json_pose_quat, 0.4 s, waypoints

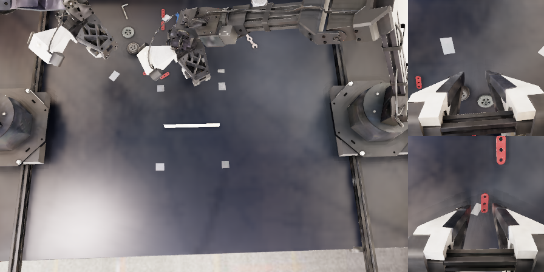R 162 5 16, 2 1 -100, 90 44 2, 27. L 192 235 71, 1 -2 -100, 65 76 -1, 26. Camera -232 -22 785, 25 -1 -97, -3 -100 0
{"right": {"position": [0.162, 0.005, 0.016], "rotation": [0.007, 0.529, 0.849, 0.009], "gripper": 0.027}, "left": {"position": [0.192, 0.235, 0.071], "rotation": [0.007, 0.345, 0.939, -0.006], "gripper": 0.026}}

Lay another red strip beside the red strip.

{"right": {"position": [0.162, 0.009, 0.011], "rotation": [0.006, 0.528, 0.849, 0.017]}, "left": {"position": [0.158, 0.240, 0.050], "rotation": [0.003, 0.405, 0.914, 0.001], "gripper": 0.027}}
